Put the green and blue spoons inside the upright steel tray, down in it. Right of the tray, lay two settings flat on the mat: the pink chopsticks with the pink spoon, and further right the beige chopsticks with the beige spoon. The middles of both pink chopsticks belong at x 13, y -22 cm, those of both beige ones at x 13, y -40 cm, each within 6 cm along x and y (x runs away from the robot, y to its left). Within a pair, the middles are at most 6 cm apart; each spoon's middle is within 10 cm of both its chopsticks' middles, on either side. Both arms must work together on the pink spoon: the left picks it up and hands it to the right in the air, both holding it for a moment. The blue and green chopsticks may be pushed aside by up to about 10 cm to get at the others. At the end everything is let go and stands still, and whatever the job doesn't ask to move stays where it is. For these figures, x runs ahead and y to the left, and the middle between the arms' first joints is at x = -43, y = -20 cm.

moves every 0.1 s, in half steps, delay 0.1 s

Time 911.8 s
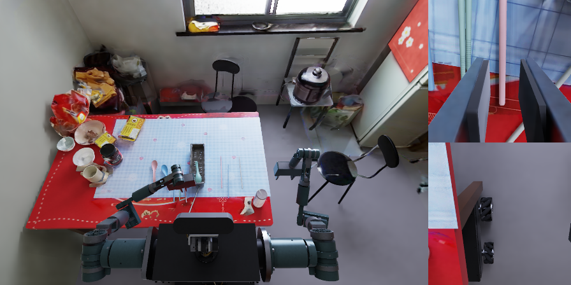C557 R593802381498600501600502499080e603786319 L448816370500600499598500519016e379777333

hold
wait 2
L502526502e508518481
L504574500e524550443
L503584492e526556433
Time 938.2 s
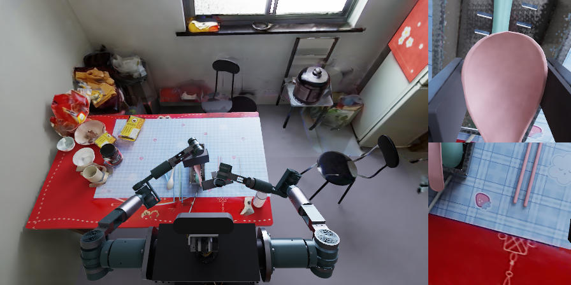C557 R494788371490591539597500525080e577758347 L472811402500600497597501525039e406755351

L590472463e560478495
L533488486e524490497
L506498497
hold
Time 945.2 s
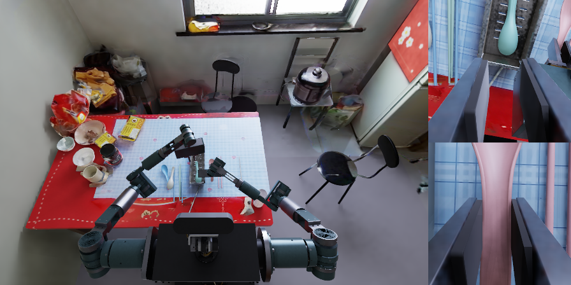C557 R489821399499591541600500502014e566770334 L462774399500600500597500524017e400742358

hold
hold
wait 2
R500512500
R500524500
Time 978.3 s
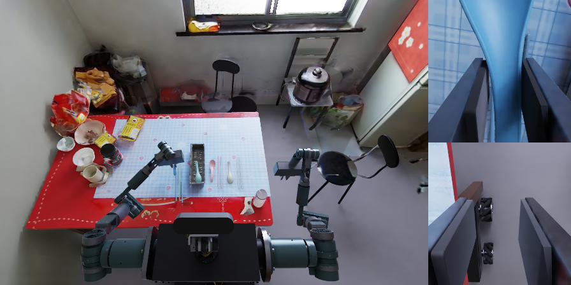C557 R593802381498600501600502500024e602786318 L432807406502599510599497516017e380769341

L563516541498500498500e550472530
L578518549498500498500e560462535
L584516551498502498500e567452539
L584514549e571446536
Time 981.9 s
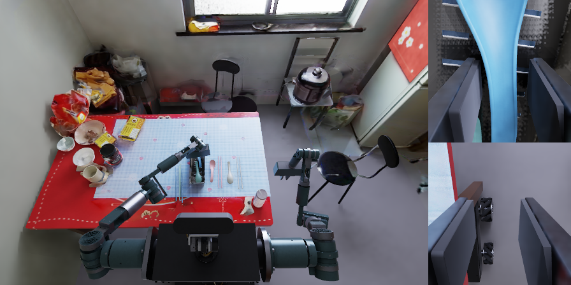C557 R593802381498600501600502500024e602786318 L467826428502599510599497515026e413746354

L493408491500500502500
L481434476
L471444461500500504500
L466446454
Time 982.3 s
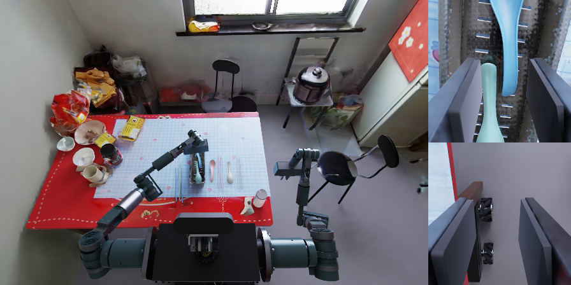C557 R593802381498600501600502500024e602786318 L465809425500599510599499516026e407745356

L481470472
L495494495
hold
hold
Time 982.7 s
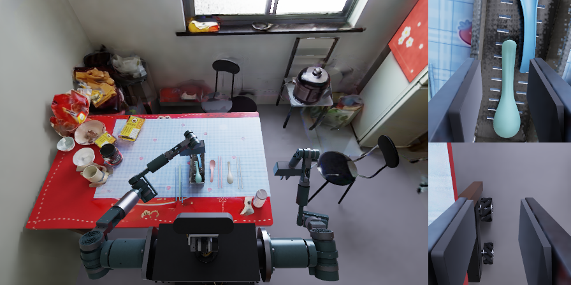C557 R593802381498600501600502500024e602786318 L461804420499599510599500516026e401748355

hold
hold
hold
hold
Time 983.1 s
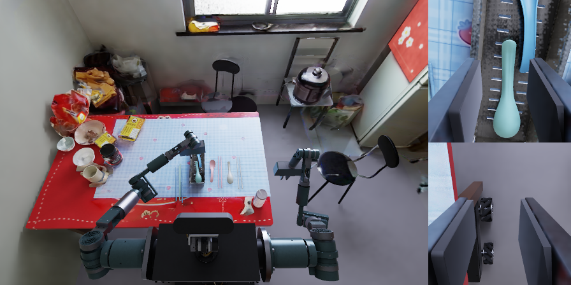C557 R593802381498600501600502500024e602786318 L461804420499599510599500516026e401748355

hold
hold
hold
hold
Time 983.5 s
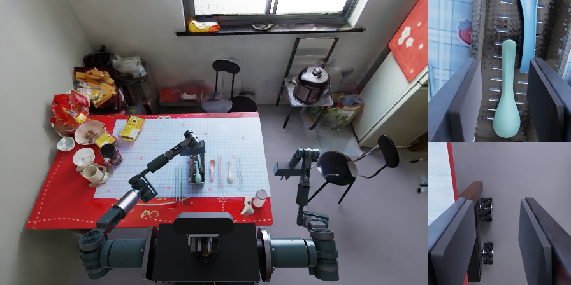C557 R593802381498600501600502500024e602786318 L461804420499599510599500516026e401748355

hold
hold
hold
hold
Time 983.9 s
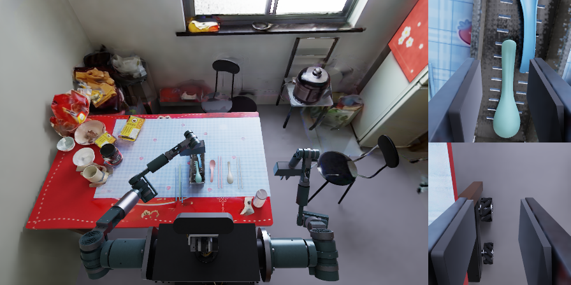C557 R593802381498600501600502500024e602786318 L461804420499599510599500516026e401748355

done
